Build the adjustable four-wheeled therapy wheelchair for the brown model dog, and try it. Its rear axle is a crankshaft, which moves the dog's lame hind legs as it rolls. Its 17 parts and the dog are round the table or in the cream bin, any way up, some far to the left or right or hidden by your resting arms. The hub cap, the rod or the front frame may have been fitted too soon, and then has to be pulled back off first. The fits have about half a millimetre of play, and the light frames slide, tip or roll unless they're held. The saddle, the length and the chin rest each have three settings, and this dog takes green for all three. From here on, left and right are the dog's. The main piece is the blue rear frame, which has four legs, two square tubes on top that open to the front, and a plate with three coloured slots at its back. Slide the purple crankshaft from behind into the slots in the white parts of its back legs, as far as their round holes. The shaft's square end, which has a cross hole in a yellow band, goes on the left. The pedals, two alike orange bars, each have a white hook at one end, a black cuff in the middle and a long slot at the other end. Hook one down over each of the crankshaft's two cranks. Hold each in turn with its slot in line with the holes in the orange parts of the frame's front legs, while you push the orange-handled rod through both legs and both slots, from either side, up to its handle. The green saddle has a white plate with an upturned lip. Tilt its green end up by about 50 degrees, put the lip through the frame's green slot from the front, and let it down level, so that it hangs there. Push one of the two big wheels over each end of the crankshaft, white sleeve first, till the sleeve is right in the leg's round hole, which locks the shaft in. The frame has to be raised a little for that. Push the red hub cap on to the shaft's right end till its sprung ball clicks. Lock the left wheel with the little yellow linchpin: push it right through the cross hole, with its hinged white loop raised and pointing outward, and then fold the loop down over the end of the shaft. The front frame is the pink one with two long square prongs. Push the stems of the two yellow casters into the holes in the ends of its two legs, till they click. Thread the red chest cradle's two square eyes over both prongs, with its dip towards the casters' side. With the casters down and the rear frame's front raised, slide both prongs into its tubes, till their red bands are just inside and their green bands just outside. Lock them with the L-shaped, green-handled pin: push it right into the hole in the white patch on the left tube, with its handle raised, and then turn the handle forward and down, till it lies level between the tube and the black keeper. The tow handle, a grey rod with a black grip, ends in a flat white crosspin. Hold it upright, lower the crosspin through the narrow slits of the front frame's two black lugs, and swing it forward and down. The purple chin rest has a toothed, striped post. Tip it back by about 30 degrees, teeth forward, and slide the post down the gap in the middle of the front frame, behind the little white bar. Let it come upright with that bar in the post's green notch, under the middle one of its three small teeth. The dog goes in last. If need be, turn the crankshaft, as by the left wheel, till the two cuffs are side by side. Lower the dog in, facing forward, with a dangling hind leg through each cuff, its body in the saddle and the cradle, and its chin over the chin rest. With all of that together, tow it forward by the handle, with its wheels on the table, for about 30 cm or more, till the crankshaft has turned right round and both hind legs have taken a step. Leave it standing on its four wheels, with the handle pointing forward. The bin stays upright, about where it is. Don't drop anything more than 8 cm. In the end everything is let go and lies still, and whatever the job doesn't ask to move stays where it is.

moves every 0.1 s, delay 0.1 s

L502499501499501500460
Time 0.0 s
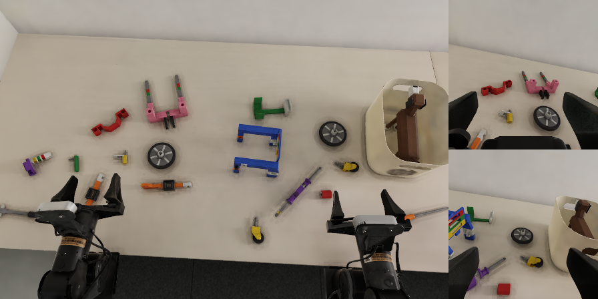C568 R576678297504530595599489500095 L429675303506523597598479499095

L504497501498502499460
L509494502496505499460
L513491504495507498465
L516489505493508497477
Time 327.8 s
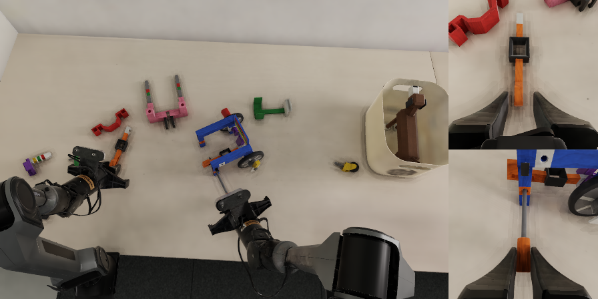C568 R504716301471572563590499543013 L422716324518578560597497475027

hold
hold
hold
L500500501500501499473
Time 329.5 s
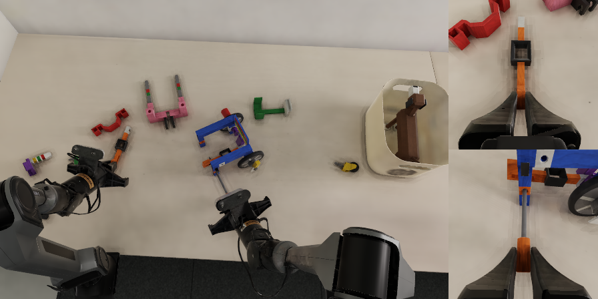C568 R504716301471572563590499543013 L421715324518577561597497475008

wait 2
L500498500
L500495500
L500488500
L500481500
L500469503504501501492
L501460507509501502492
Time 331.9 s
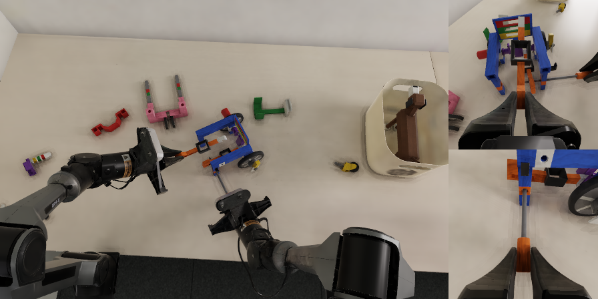C568 R504716301471572563590499543013 L471694323572563530535505407008

L502536519490492505492
L509523519494493504492
L514510519498496503492
L516504518500497502492
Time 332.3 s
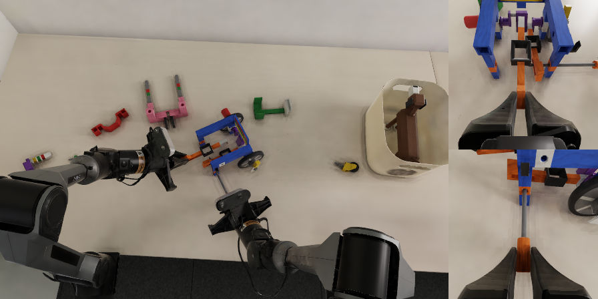C568 R504716301471572563590499543013 L474705326567569527541497409008

L513500515
L510499513
L505498510
L501498509
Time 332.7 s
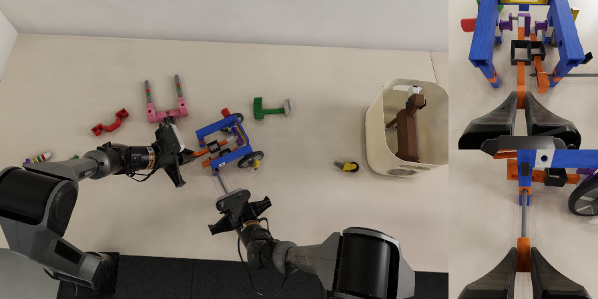C568 R504716301471572563590499543013 L477705328566570527541497409008

L500498508
L499498508
L499498508
L500497507
L500498506
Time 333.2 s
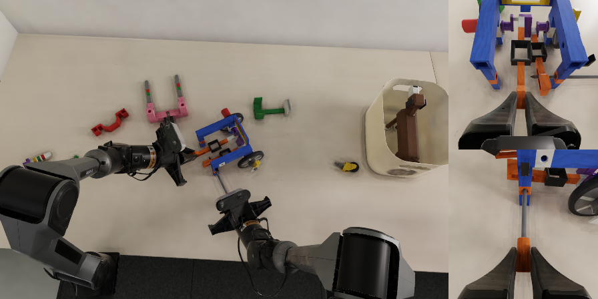C568 R504716301471572563590499543013 L477705329566570528542497409008

L500499504
hold
hold
hold
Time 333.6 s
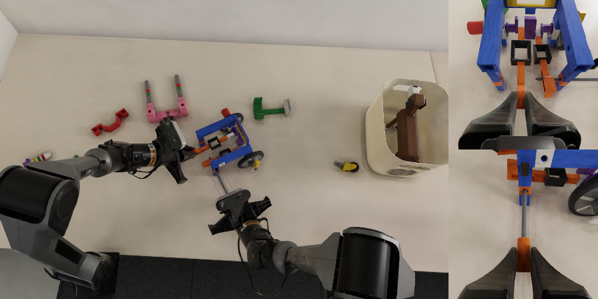C568 R504716301471572563590499543013 L478705330565570529543498410008

hold
L502500500
L504499502
L506499503500500499492
L507499503
L507500503
L507500503
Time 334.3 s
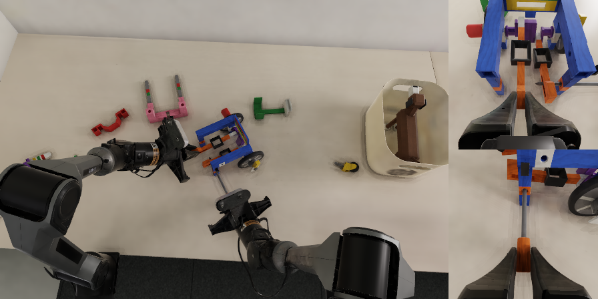C568 R504716301471572563590499543013 L480705331566569529543497410008

L507499504500499499492
L508499504
L507499503
L506500503
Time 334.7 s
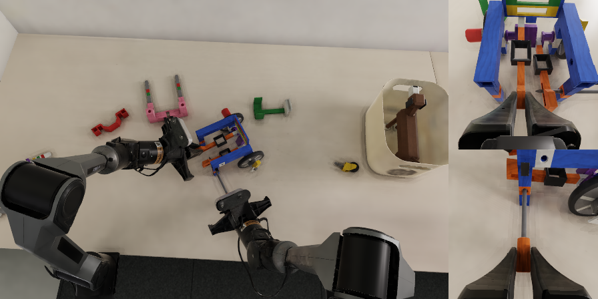C568 R504716301471572563590499543013 L482705332566569529543497410008

L503500502
hold
hold
hold
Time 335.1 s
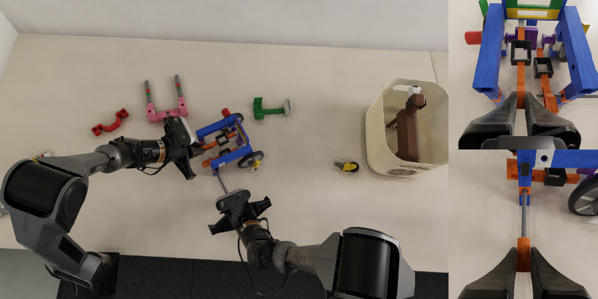C568 R504716301471572563590499543013 L483705333566569530543497410008

hold
L500501500
L501502501
L501504501
L501505501500500501492
L500506501
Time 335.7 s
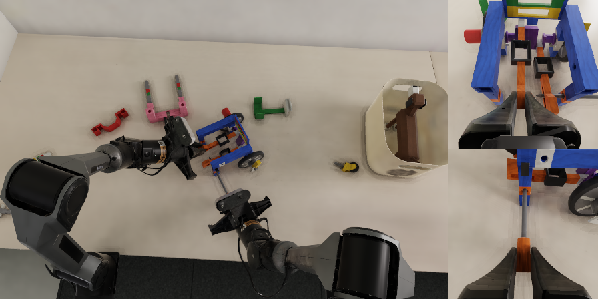C568 R504716301471572563590499543013 L483706333566569529544496410008

L500506501
L500506501
L500506500
L499506500
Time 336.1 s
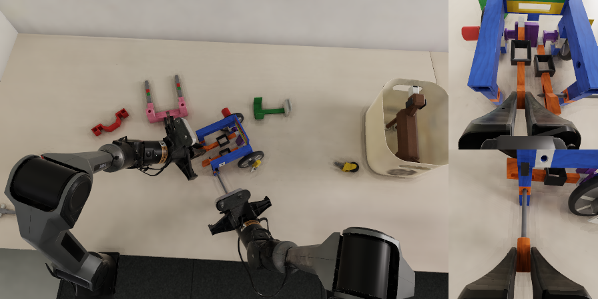C568 R504716301471572563590499543013 L484708333566569529544497410008

L499505500
L499503499
L499502499
hold
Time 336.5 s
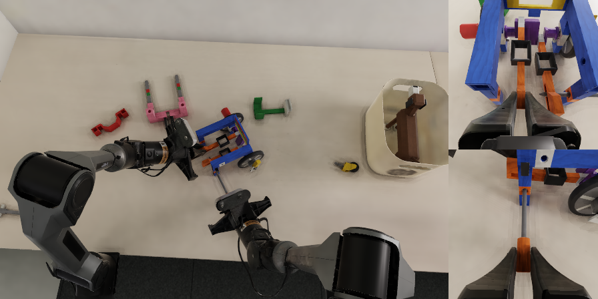C568 R504716301471572563590499543013 L483709333565570530544497410008

hold
hold
L500501498
L500501498
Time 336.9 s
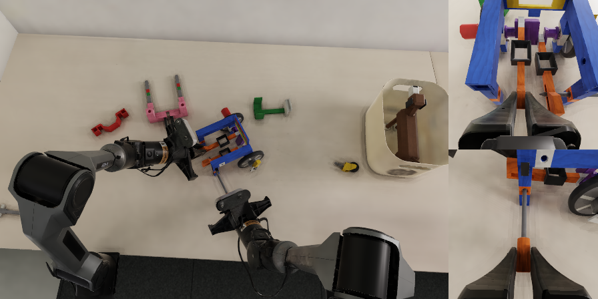C568 R504716301471572563590499543013 L484709333565570530544498410008

L500501498
hold
hold
L501500497499499500492
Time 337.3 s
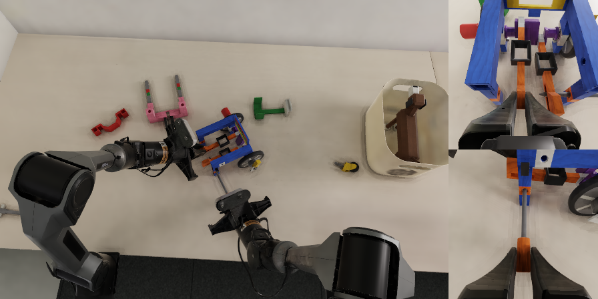C568 R504716301471572563590499543013 L484709333566569530544497410008

L501500496499497501492
L501500496499496501492
L500500495499496502492
L499500497500497502492
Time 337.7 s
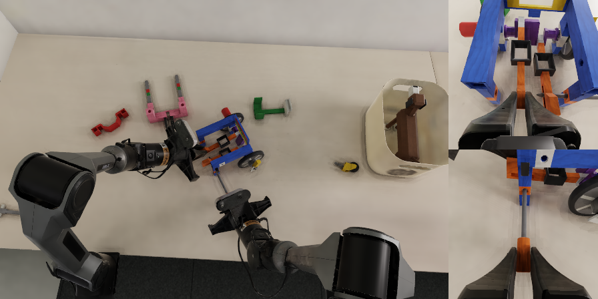C568 R504716301471572563590499543013 L484709332565569531547496412008

L499500498
hold
hold
hold
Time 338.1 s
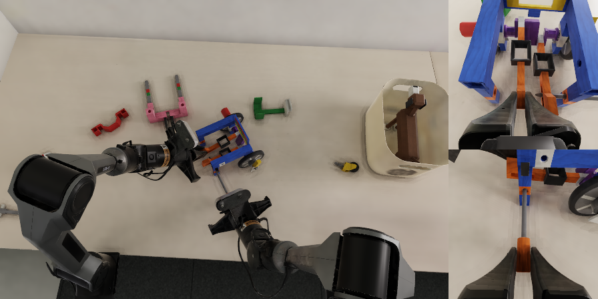C568 R505716301471572563590499543013 L484709332564570532548496412008

hold
hold
hold
hold
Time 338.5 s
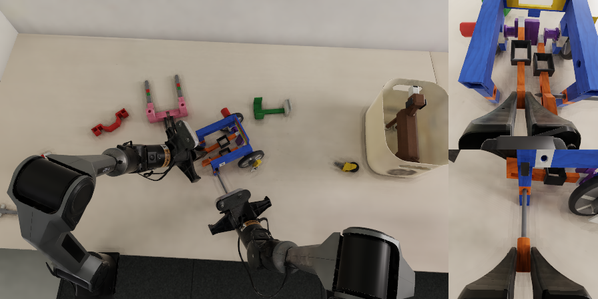C568 R505716301471572563590499543013 L484708332564570532548497412008

R500499500
R499499500
R499498501500501500490
R499498501
R498497501
R497497501
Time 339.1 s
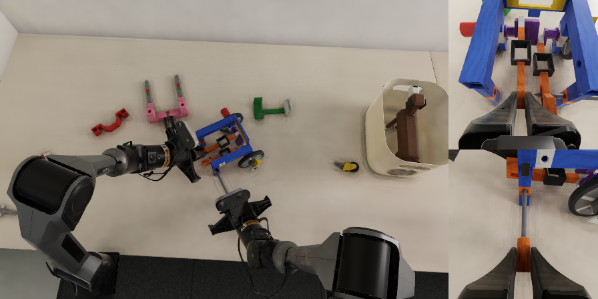C568 R505716301471572563590497544013 L484708332564570532548496413008

R496497503
R495497505
R495497506
R495497507
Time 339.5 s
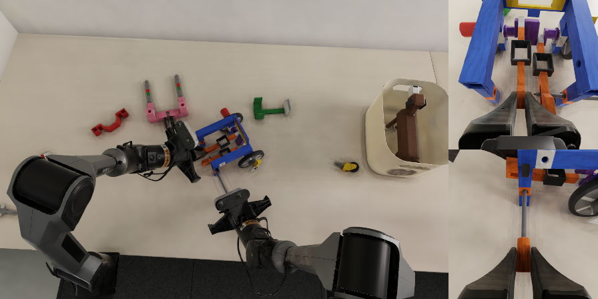C568 R504716301472572563590498543013 L484708332564570532549496413008

R495497507
R495497507
R494497507
R494497508
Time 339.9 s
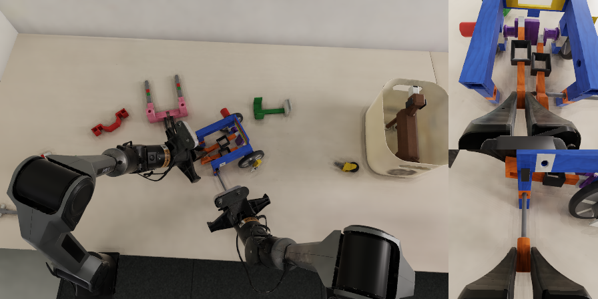C568 R504716302472573563590498543013 L484708332564570532549496413008

R494497509
R493497510
R494497509
R494497510
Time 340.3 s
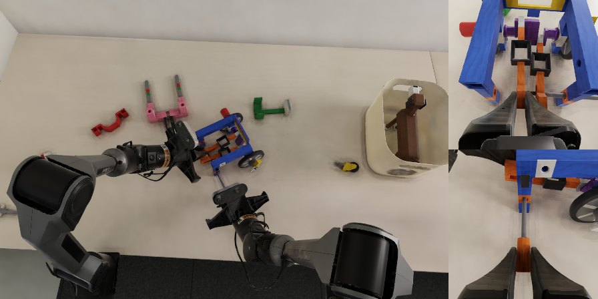C568 R503716304472573563591498542013 L484708332564570532549496413008

R493498511
R493498511
R493498511
R494498510
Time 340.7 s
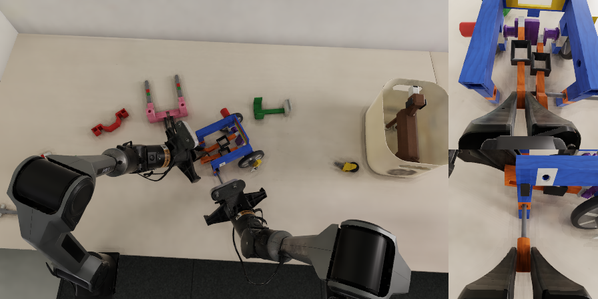C568 R502716307472572563591498543013 L484708332564570532549496413008

R494498510
R494498510
R494498511
R494498509
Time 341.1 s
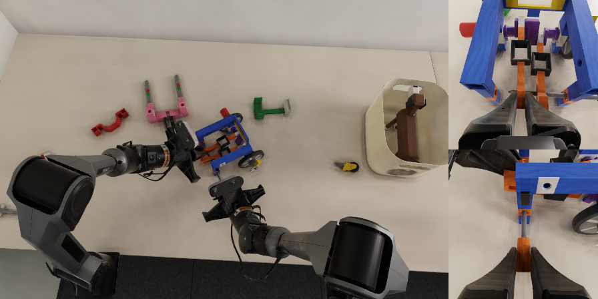C568 R501716308472573563590499543013 L484708332563570532548497412008

R494498510
R495498510 L502500499
R495498511 L502500498
R495498508 L502499499
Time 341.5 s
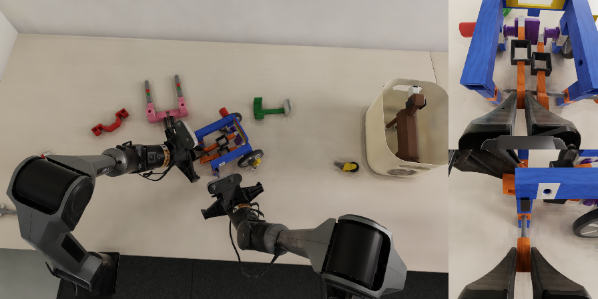C568 R500716310472572563590498543013 L484709332563571533549496413008

R495498508
R495498508
R495498509
R494498510
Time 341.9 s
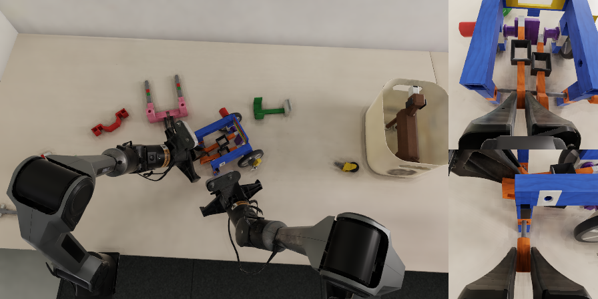C568 R499716312472572563590498543013 L484709332563571533549496413008

R494498511
R494498512
R495498511
R495498511
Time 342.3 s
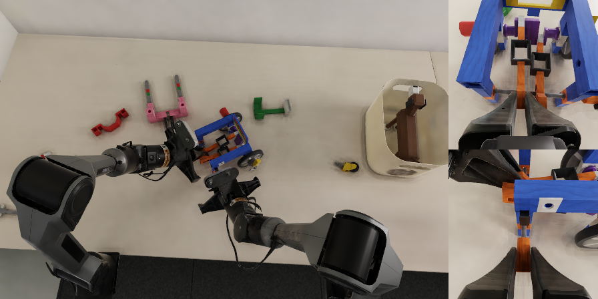C568 R498715313471573562590499543013 L484709332563571533549497413008

R496498509
R497498509
R497498508
R497498508
R497498508
R497498508
R497498508
R497498508
R497498508
R497498507
R498499506
R498499506
R498499505
R498499505
R499499504
R499500504
R499500503
R499500502
R499500502
R499500503
R499500506
R498500508
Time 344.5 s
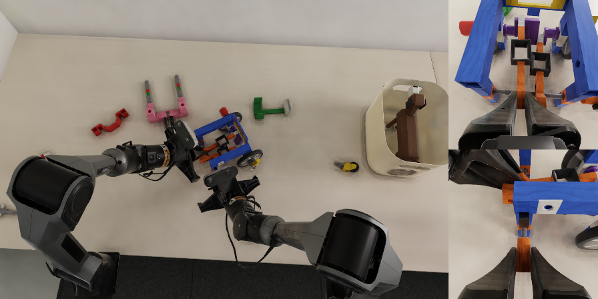C568 R498716314471573562590499543013 L483709332563571533549497413008

R496500510
R495500512
R495500512
R495500513
R495500512
R496500511 L501500498
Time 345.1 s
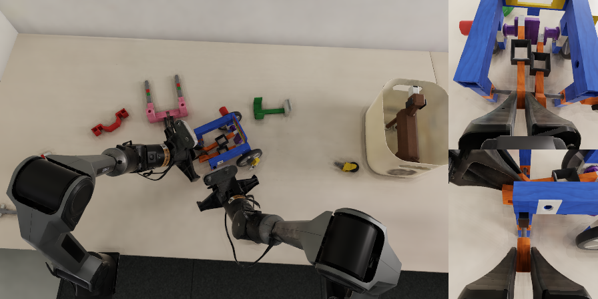C568 R497716314471573562590500543013 L483709333562571533550497413008

R497500510 L502500498
R497500510 L502500498
R497500510 L502500497
R497500509 L502500497
R497500509 L502500497
R497500509 L502500497
R497500509 L502500497
R497500508 L502500497
R498500508 L502500497
R498500507 L502500497
R498500506 L502500497
R498500506 L502500497
R499500505 L502500497
R499500504 L502500497
R499500504 L502500498
R499501503 L502500498
R500501502 L502500497
R500501502501500501490 L502500498
R499501504 L502500498
R498500506 L502500498
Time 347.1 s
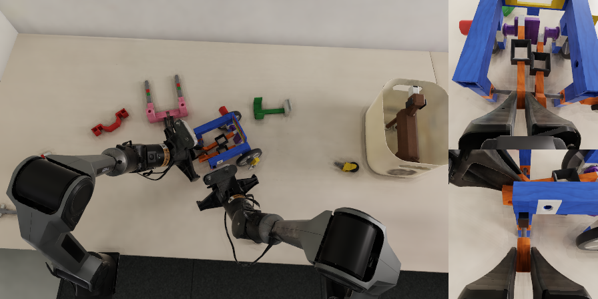C568 R497716315470573562590500543013 L483709333562571533550497413008

R496500509 L502500498
R495500512 L502500498
R495500512 L502500498
R495500513 L502500498
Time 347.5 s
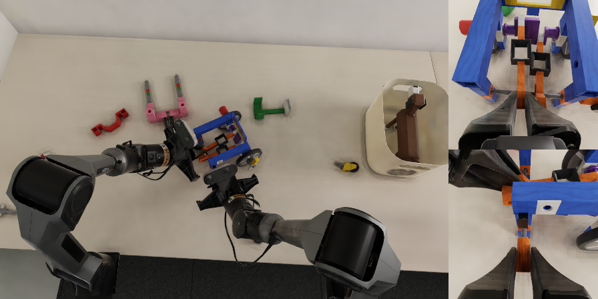C568 R497716315470573562590501543013 L483709333562571534550497413008

R495500512 L502500497
R496500511 L503500497
R496500511 L503500497
R497500510 L504500496
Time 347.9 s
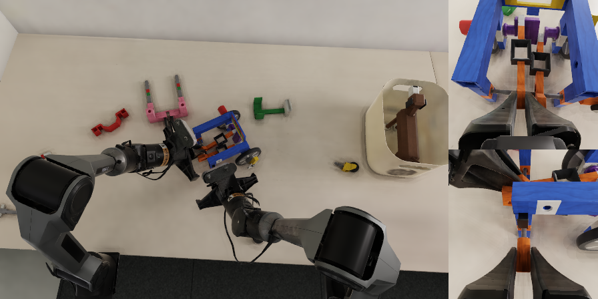C568 R497716315470573562590501543013 L483709333562571534551497414008

R497500510 L504500496
R497500510 L504499496
R497500510 L504500496
R496500510 L504500496
R497500510 L504500496
R497500509 L504500496
R497500509 L504500496
R497500508 L504500496
R498500507 L504500496
R498500507 L504500496
R498500506 L504500496
R498500505 L504500496
R499500505 L504500496
R499500504 L504500496
R499500504 L504500496
R500500503 L504500496
R500501502 L504500496
L504500496
R499501504 L504500496
R498500507 L504500496
R497500510 L504500496
R495500512 L504500496
R495500512 L504500496
R495500513 L504500496
R495500512 L504500496
R495500512 L504500496
R496500511 L505499495
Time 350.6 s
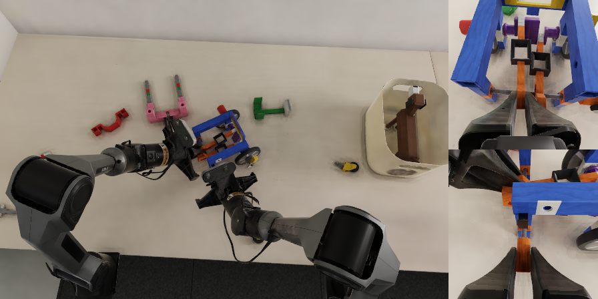C568 R496716316470573561590501543013 L482709333561571534551498414008

R496500511 L505500495
R496500511 L505500495
R496500511 L505499495499503499492
R496500511 L505499495499503499492
R496500511 L505499495
R497500511 L506500495
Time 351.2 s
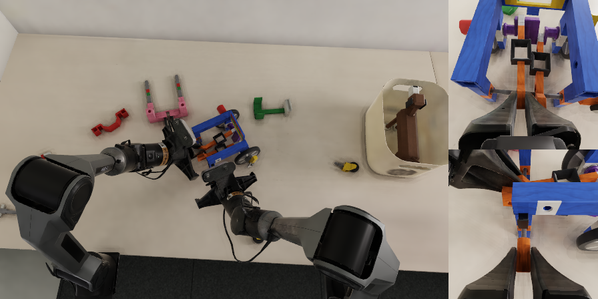C568 R496716316470573561590501543013 L482709333561571534551497414008

R497500511 L506500495
R497500510 L506499495
R497500510 L506499495
R497500509 L506500495
R498500508 L506500495
R498500508 L506499495
R498500507 L506499495
R498500506 L506499495
R499500506 L506499495
R499500505 L506500495
R499500505 L506499495
R499500504501500501490 L506499495
R500501503 L506499495
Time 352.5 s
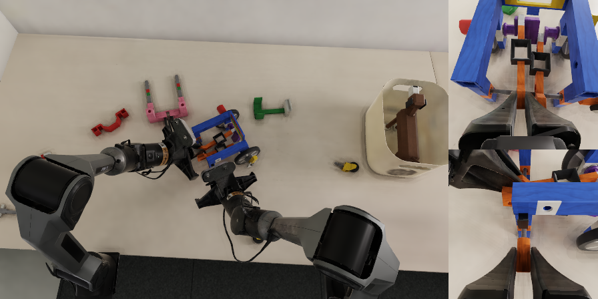C568 R496716316470573561590501543013 L482709333561571534551497414008

R500501503 L506499495
R500501502 L506500495
R499500504 L506500495
R498500507 L506500495
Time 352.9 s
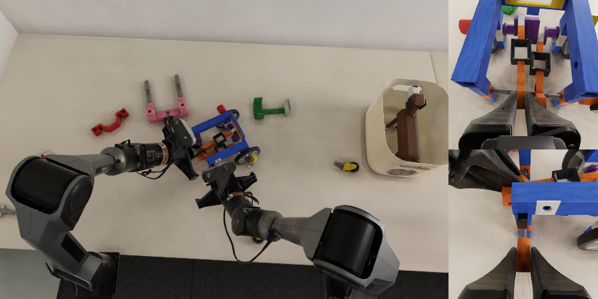C568 R496716316469573561590502544013 L482709333561571534551497414008

R497500509 L506500495
R496500511 L506500495
R495500512 L506500495
R495500513 L506500495
R495500513 L506499495
R496500512 L507499494500503499492
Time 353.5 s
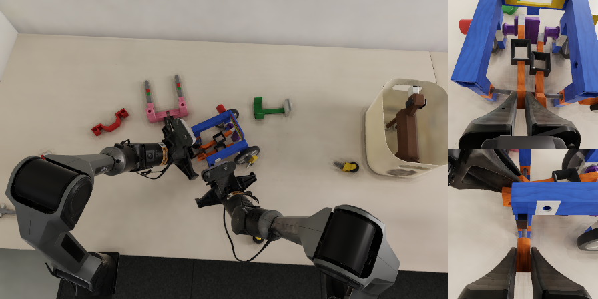C568 R496716316469573561590502544013 L482709334561571534552497414008

R496500512 L507499494500503498492
R496500511 L507499494500503499492
R497500511 L507499494500503499492
R497500511 L508499493500503498492
